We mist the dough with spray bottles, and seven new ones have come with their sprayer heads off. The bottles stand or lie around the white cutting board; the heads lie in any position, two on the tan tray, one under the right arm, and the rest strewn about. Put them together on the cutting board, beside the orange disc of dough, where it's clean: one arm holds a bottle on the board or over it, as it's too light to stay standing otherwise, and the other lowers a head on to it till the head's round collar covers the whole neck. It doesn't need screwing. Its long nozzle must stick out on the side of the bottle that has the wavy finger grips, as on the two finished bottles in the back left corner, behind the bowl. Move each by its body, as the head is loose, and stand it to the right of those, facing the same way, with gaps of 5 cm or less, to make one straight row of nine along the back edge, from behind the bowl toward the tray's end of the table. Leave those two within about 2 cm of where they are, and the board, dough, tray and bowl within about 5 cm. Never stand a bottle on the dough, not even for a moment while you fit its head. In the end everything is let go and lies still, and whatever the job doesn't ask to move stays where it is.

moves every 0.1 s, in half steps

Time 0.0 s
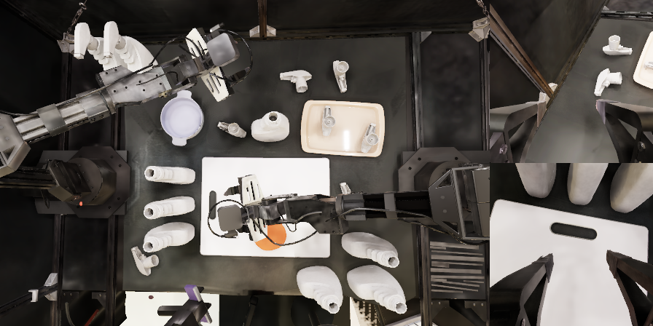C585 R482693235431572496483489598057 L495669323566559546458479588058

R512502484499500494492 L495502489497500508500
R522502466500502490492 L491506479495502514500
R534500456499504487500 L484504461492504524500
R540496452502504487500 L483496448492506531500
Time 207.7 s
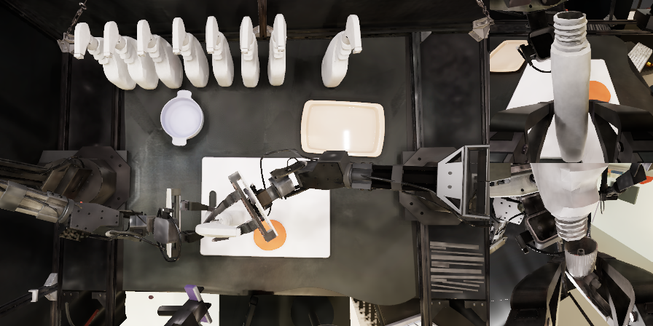C585 R478646225415487449552497414029 L479679227592540500501498600035

R493506510502496494490
R494508515502496494490
R495512514
R496516512500498497490
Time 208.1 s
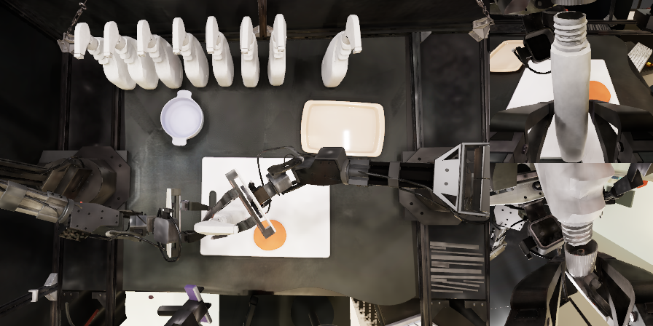C585 R477648226416490447554496416029 L479679227592540500501498600035

R498516506
R499514504
R500514507
R501514506
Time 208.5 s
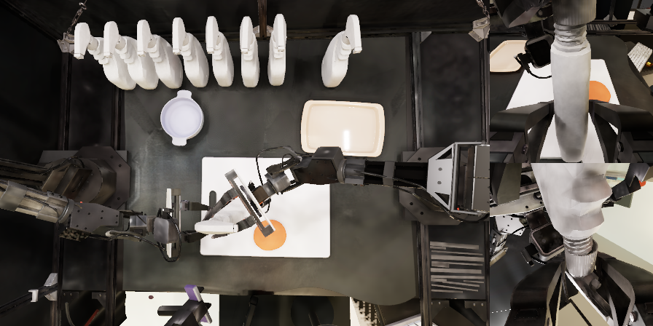C585 R477650225416490446555495416029 L479679227592540500501498600035

R500516507
R501516508
R501518508
R503520507
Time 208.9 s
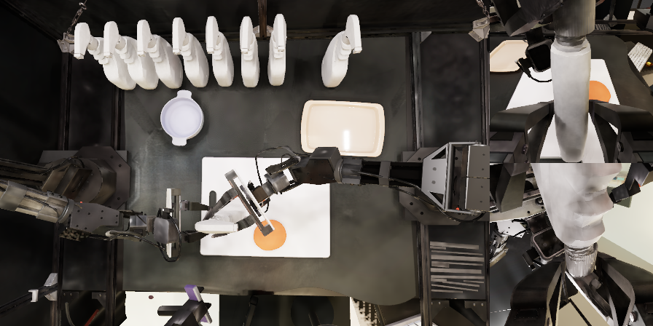C585 R477652225417489446555496416029 L479679227592540500501498600035

R504522505
R504524508
R503528507
R504530505
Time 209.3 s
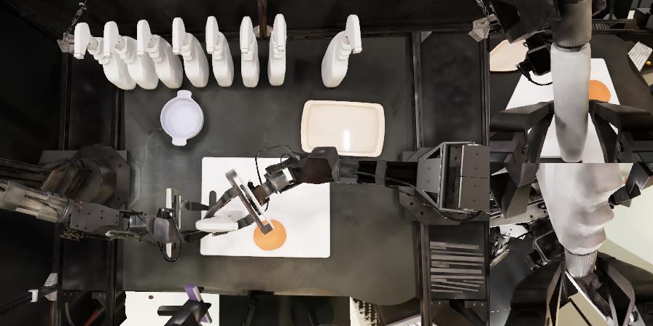C585 R476654226416489446554496416029 L478679227591541500501498600035

R505520504
R505514504
R505510504
R503508502
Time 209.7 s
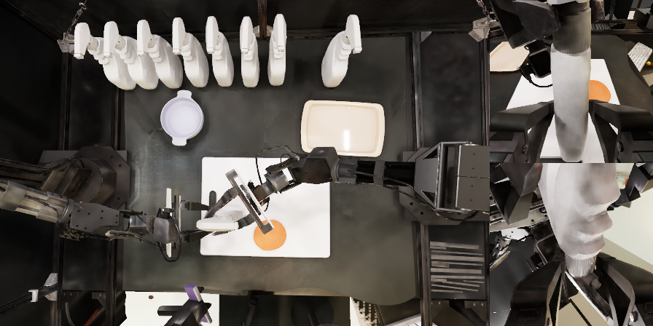C585 R477656226416489446554496416029 L478679227591540500501498600035

R505510504
R503506502
R503502502
R500504503
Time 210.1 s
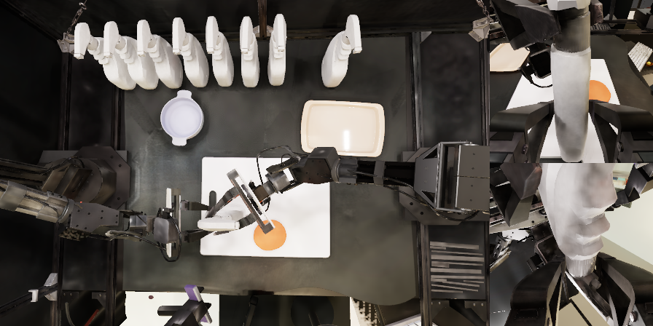C585 R477656226416489447554495416029 L478679227591540500501498600035

R500504503
hold
R500502500501500498519
R499502502501500498519
R499498502500500500516 L501500498500500500515
R500496500 L501498498500500500515
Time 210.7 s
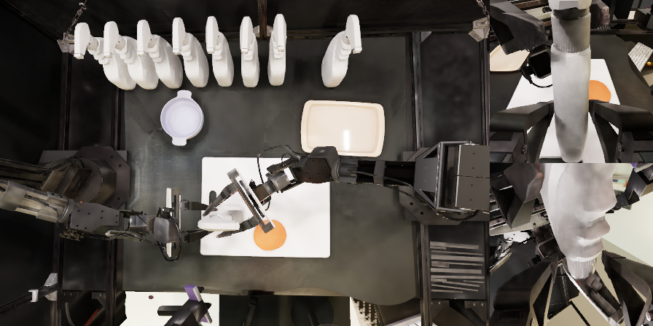C585 R477657226416490447554496416047 L478679227591540500500498600042

R498494499 L501498498500500500513
R500496500
R500496500
hold
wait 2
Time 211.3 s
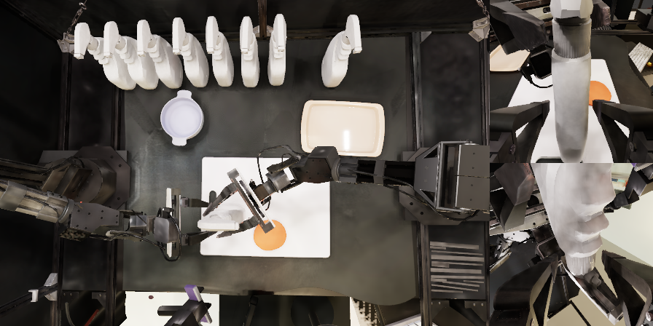C585 R477657226416490446554496416047 L479679227591540501500499600049

hold
R506498505 L494496498
R513500507 L488496499
R516500509 L487496498
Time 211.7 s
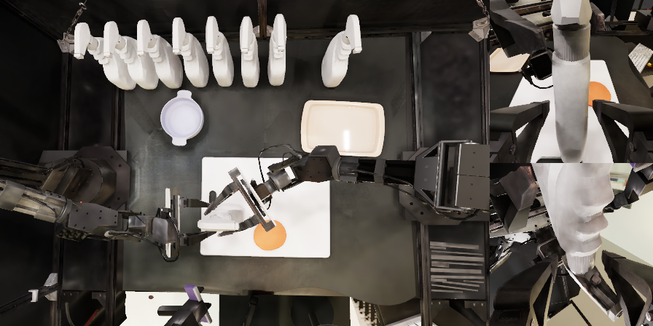C585 R478658227416490447554495416047 L478677227592540501500499600049

R516498509 L486500499
R517492507 L483502500
R519494508 L480504503
R517494507 L482504504
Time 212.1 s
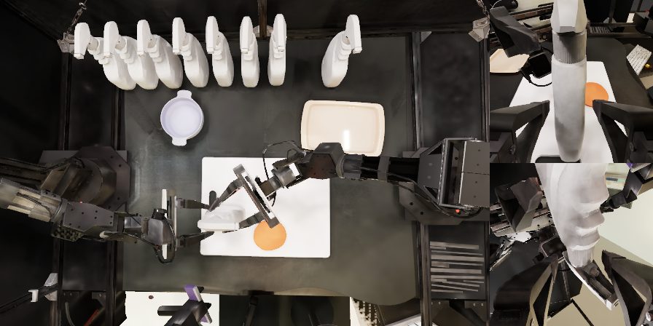C585 R480658229416490447554494416047 L477676226592540500500499600049

R510492503 L488508503
R506492499 L490510503
R504492498 L490510503
R504492498 L492510504
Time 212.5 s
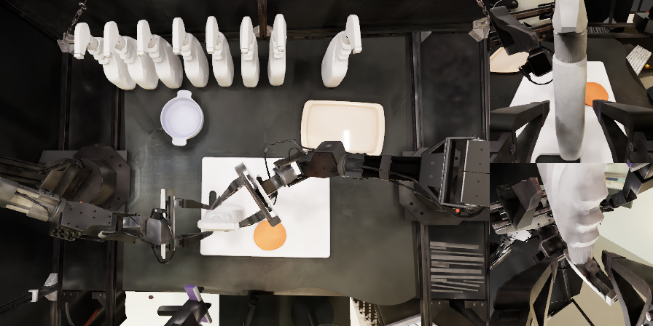C585 R481658229416490447554494416047 L476676227592540500500499600049

R504492498 L493510503
R504494498 L494508501
R501496498 L497504500
L497504500
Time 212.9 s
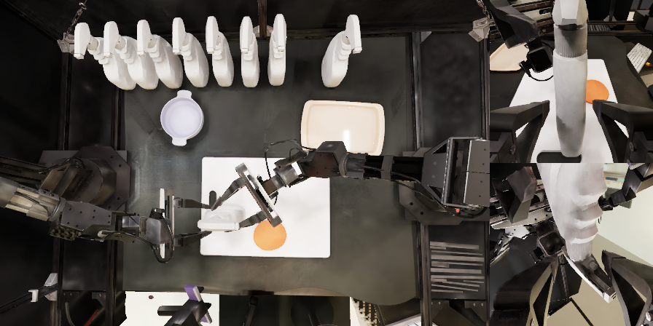C585 R481657229416490447554495416047 L475677227592540500500499600049

hold
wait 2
R516502509506500499510 L486496499
R532502521508502499510 L473490500
R532502521518502498506 L467484501
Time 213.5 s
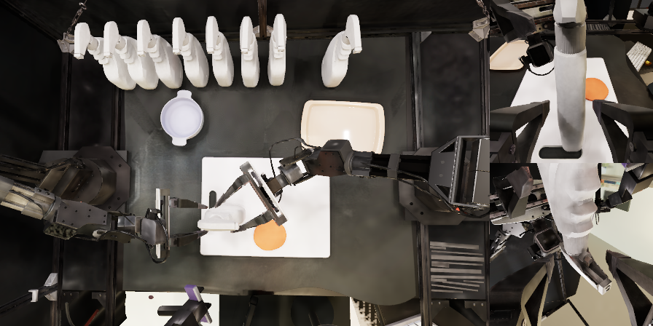C585 R485657230416492446554499416056 L472676227591540500501498600049

R524502518525504496500 L467486501
R519506508534502495500 L470486500
R519508501537500493500 L472486502
R519514501540498492500 L477482501496498502500
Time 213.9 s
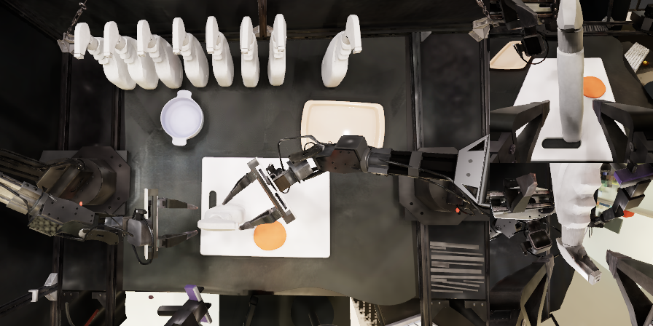C585 R488657231416503446554512417057 L468673227592540500501498600049

R520516500543498492500 L481474499494498501500
R524522500544496490500 L491480499
R524526500545496488500 L500488497
R524526500547494490500 L504492498
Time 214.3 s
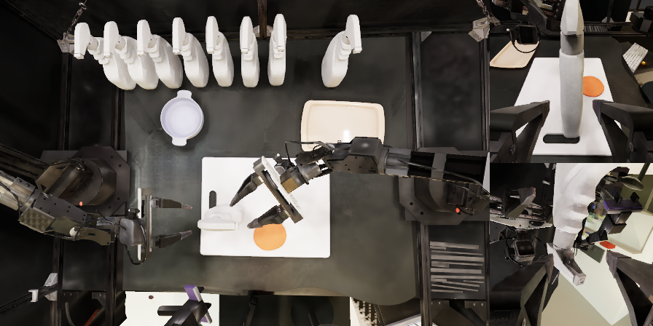C585 R493659232418523448557533425057 L465671227591541500500499600049

R526530499547494490500 L504494498
R525532496547492490500 L505494496
R525532496547492490500 L505494496
R524532498546492491500 L505494496
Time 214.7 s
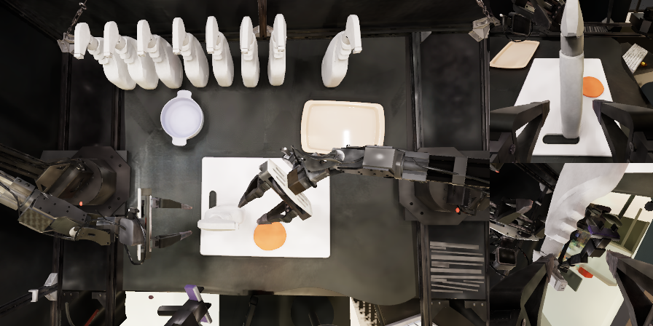C585 R498663232421541454562550439057 L465670227591541500500500600049

R523532502547492492500 L502496497
R521532505547492492500
R520528507546490494500
R517528507548490495500
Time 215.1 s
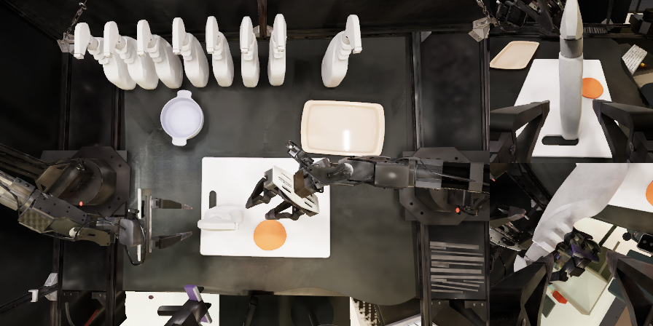C585 R501666233424554462566560455057 L465670227592540500500500600049

R516528509550490496500
R513522507550488499500
R510522507549486501500
R508520506549484501500
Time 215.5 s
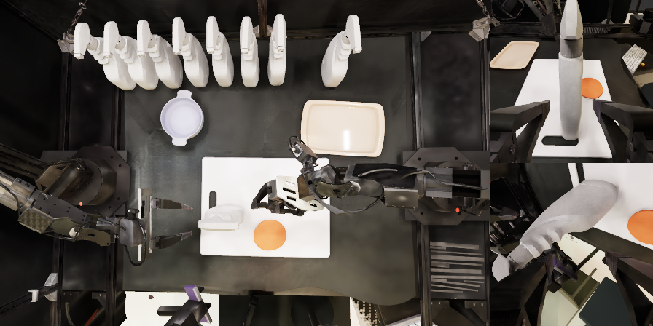C585 R504669235427564476568570480057 L465670227592540500500500600049

R505520506548484502500
R502518501549482504500
R500518500548482502500
R498516496548480505500
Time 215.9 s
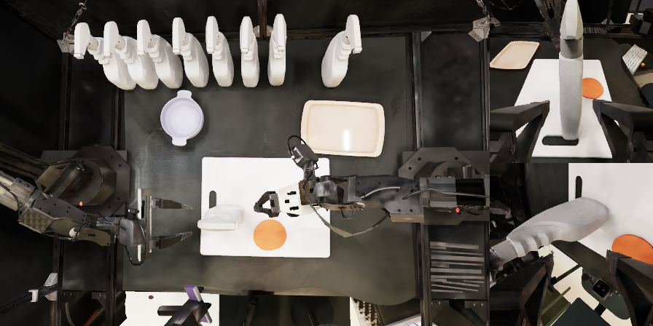C585 R506671236428568486568573503057 L465670227592540500500500600049

R497516493548478505500
R496518492546476504500
R494518491546474504500
R493522490546474504500
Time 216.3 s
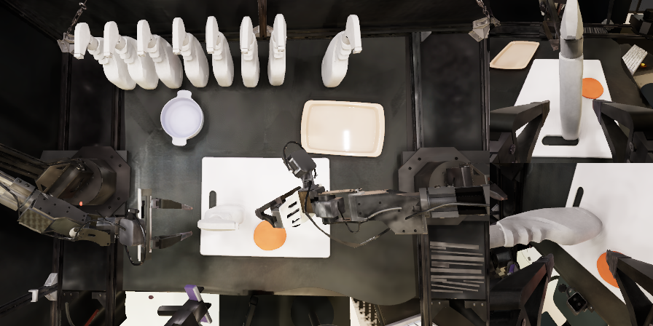C585 R506673236427569495565570530057 L465670227592540500500500600049

R492526487546474504500
R493528485545474503500
R492530487546472501500
R489530487548472502500
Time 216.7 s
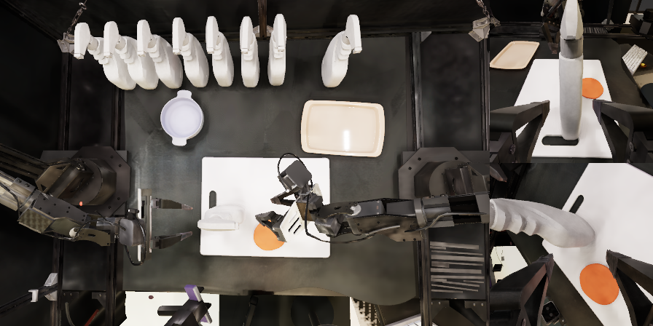C585 R505676235426567504556559558057 L465670227592540500500500600049

R488530489546474504500
R487528488546472504500
R487528488546472504500
R487526488545472506500
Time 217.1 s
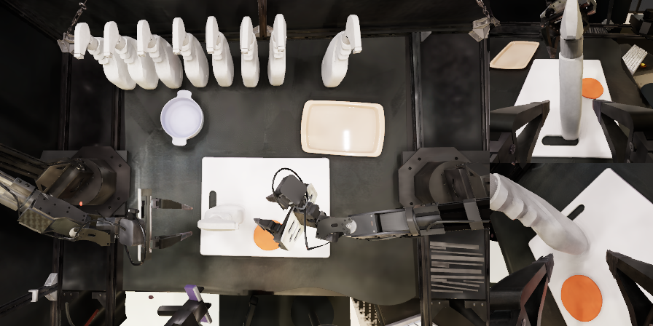C585 R503679234422562511545544578057 L465670227592540500500500600049

R483524485543472509500
R483522483542470511500
R482520480542468511500
R483522475542466511500
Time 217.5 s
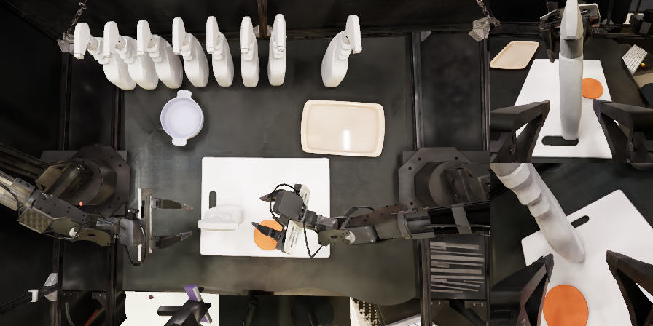C585 R500680232416553512529527592057 L465670227592540500500500600049

R484522474537468510500
R491518479525476506500
R494520481521478505500
R495520479520478507500
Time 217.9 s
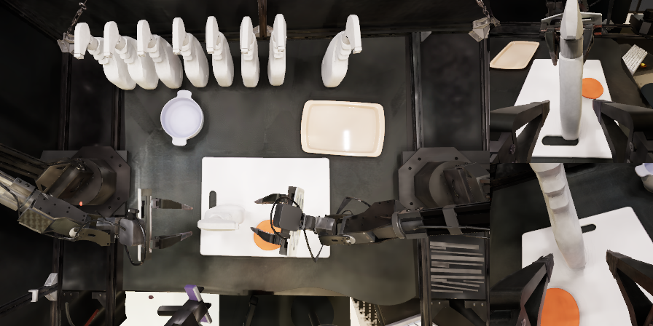C585 R499681230411546507515513598057 L465670227592540500500500600049

R495524479521476505500
R496524485521476505500
R500526490519476504500
R500524497513486502500
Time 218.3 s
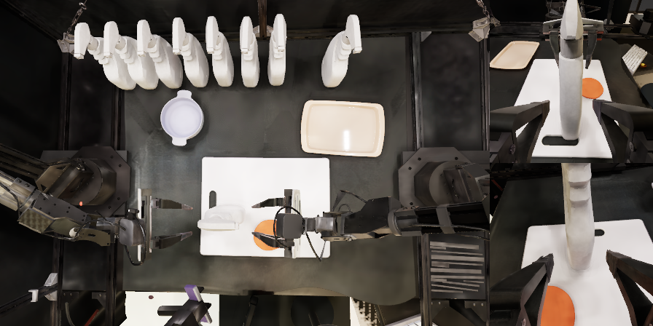C585 R498683227409541500501503600057 L465670227592540500500500600049

R500518500507494500500
R500514500
R500516500
R502516501
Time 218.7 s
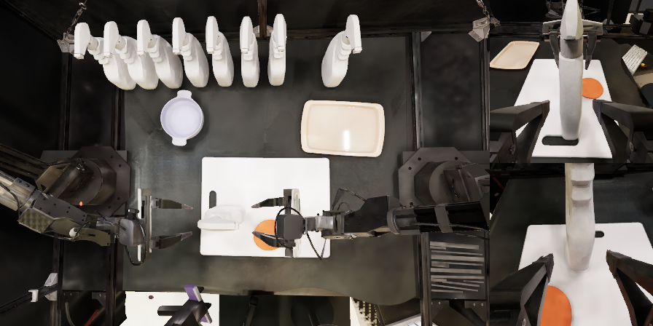C585 R498683227409541499499501600057 L465670227592540500500500600049

R500516500
R500510500
R500506500
hold
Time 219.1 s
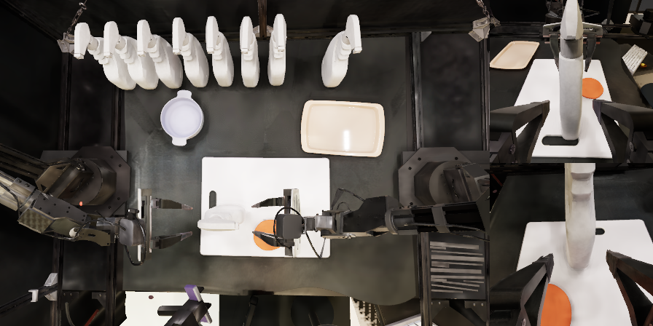C585 R498685227409541499499501600057 L465670227592540500500500600049

hold
hold
R481506506
R461512509500500497500
R443514511
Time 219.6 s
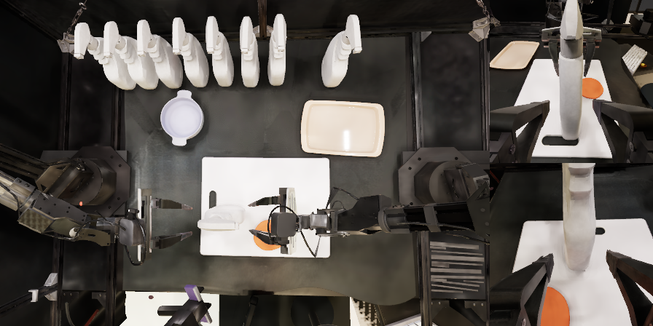C585 R495688228410543499499500600057 L465670227592540500500500600049

R436516506
R441514499
R448510497
R467502498
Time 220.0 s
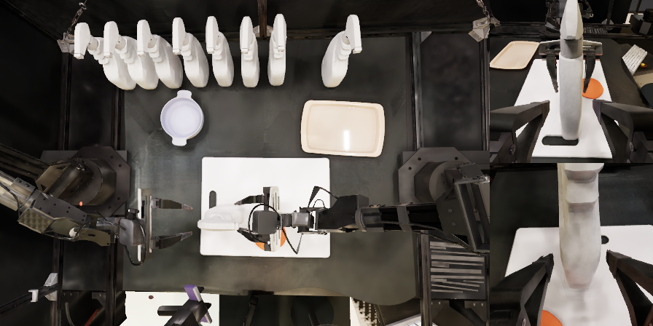C585 R487692228410544499499500600057 L465670227592540500500500600049

R480492500
R488488499500500503496
R492488501
R493490500
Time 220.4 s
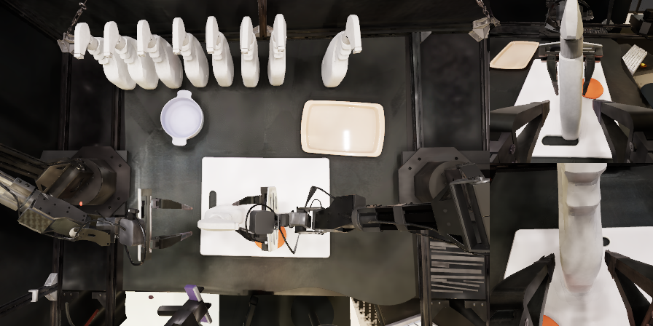C585 R485692228410544499499500600054 L465670227592540500500500600049

R493490500
R494488498
R497494500
R499496502500500500460
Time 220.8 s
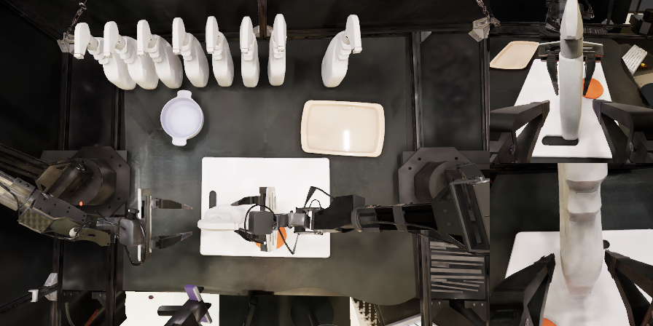C585 R485691228410543499499500600047 L465670227592540500500500600049

R498496499500500500460
R500496500499500502460
R500496500499500502462
R500496500499500502462
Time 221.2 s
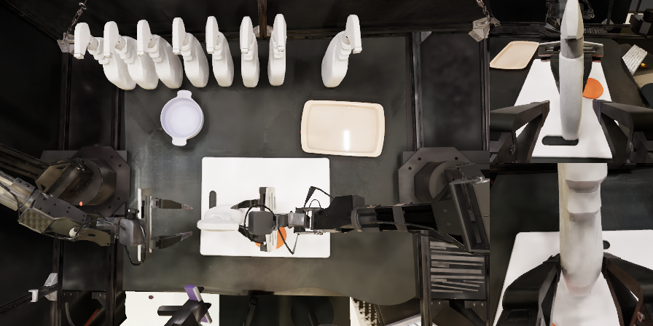C585 R485691228410543499499500600038 L465670227592540500500500600049

R500498500500500500462
R499496502
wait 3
R502480501
R503462502
R521462522500510500490
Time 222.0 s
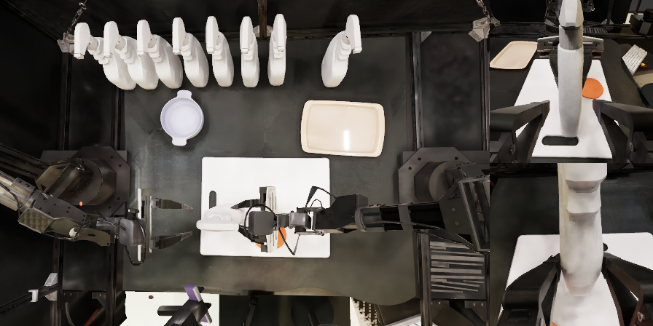C585 R485687229410543500500500600038 L465670227592540500500500600049

R538470540499518502490
R555484554498526499490
R561490559498528499490
R558492557498528499490
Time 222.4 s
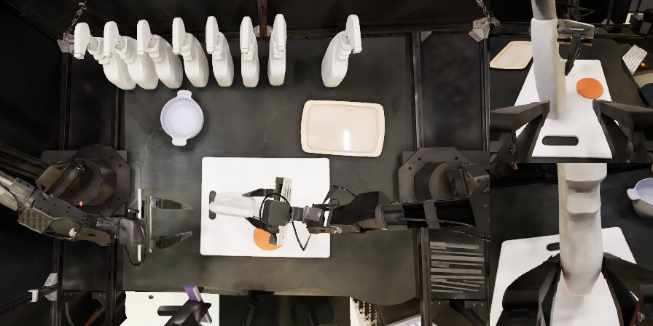C585 R493682238410542513514501599038 L465670227592540500500500600049

R558496559500528497490
R559496562500530497490
R557498561500530497490
R557500564500532497490
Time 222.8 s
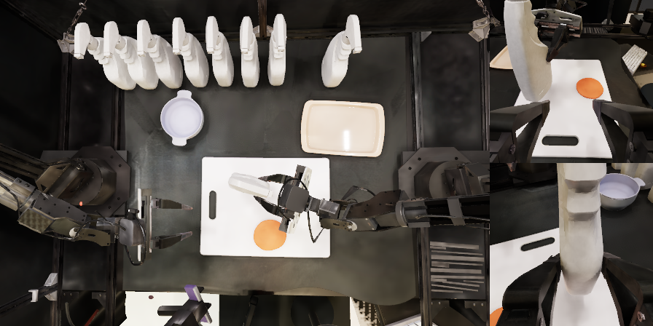C585 R502678248413541528531501595038 L465670227592540500500500600049

R558502567500532497490
R553504560501530496490
R552506565501530496490
R553506566501532496490
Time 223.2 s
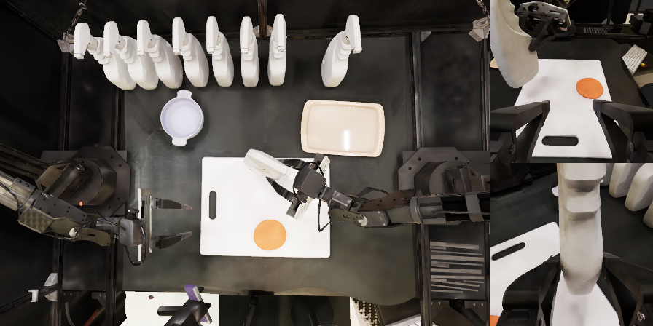C585 R510676258419541542547502589038 L465670227592540500500500600049

R547508558501528496490
R547510561501530496490
R549510565501532496490
R543510556502528494490
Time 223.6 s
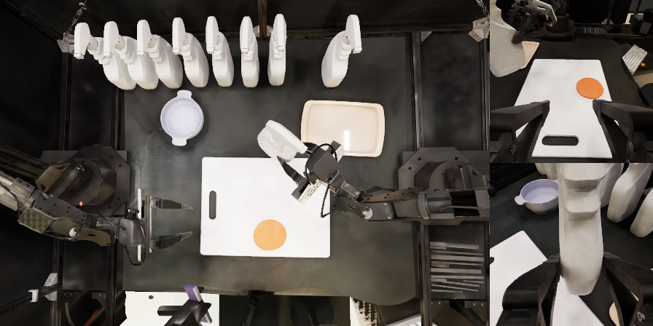C585 R518675270430541558565503576038 L465670227592540500500500600049

R541510559502528494490
R543512566502532494490
R538512557501528496490
R537514559501528496490
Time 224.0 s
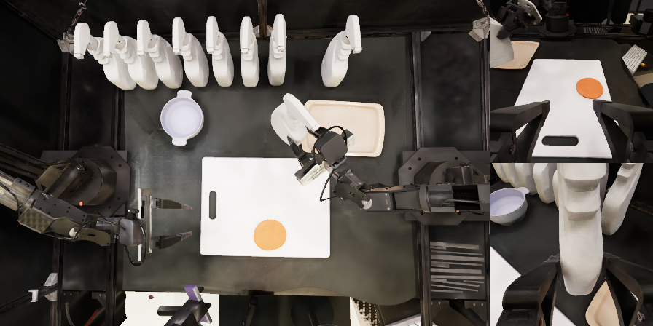C585 R524675280440541569576502565038 L465670227592540500500500600049

R535512565501532496490
R527512554501526496490
R525514558501528496490
R525516565501532496490
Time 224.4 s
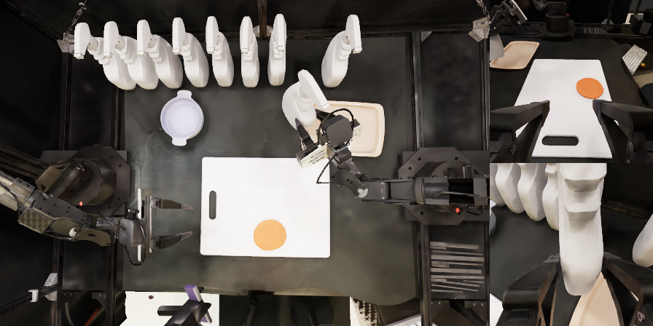C585 R530675292455542579588503548038 L465670227592540500500500600049

R519514556501526496490
R517518559502528494490
R517520565501532496490
R513518554501526496490
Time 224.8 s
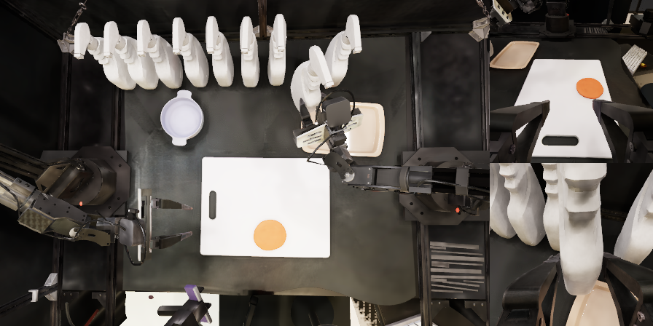C585 R533676301470542586595502533038 L465670227592540500500500600049

R511520560501526496490
R506524566501530496490
R506524556501526496490
R504528560501526496490
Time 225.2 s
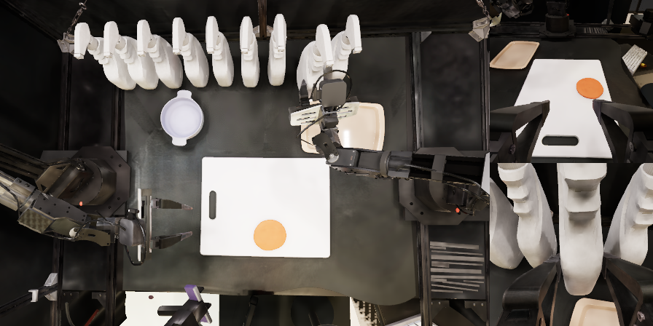C585 R536678313487542590599502513038 L465670227592540500500500600049

R498530560500526497490
R497532559500524497490
R493534547501518496490
R491536533501512496490
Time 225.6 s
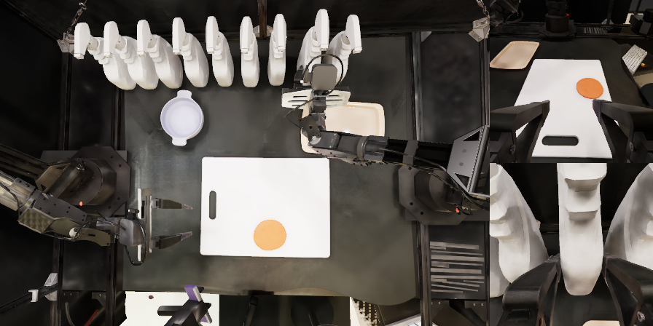C585 R535682322499542591600501500038 L465670227592540500500500600049

R491536523500510497490
R493528517500506497490
R496526509
R498526503
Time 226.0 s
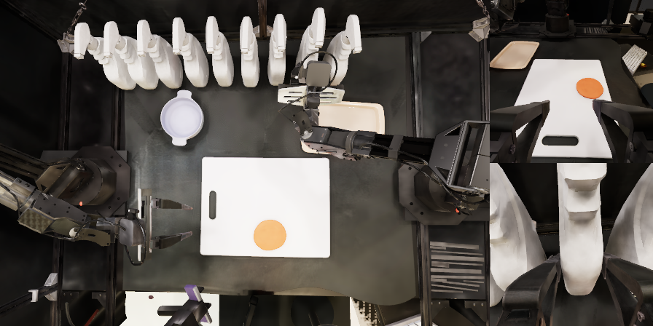C585 R535686325504543590600501495038 L465670227592540500500500600049

R496526502
R496524502
R496524502
R497524500
